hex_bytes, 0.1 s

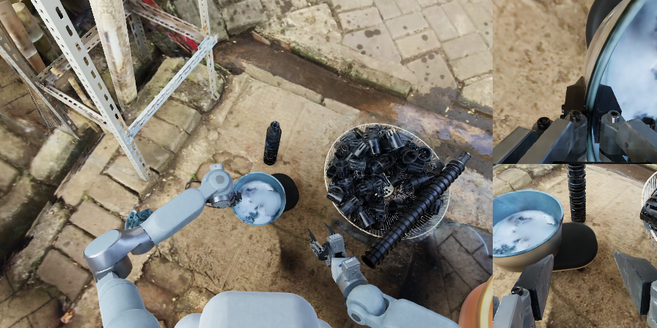R 238 1220 297, -28 51 81, 95 0 33, 54. L -37 1368 419, 14 99 9, 96 -15 21, 4. Camera 1519, 1 92 39, 100 -1 0

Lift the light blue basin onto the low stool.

80080080080080080075582A85B818800800800FFF
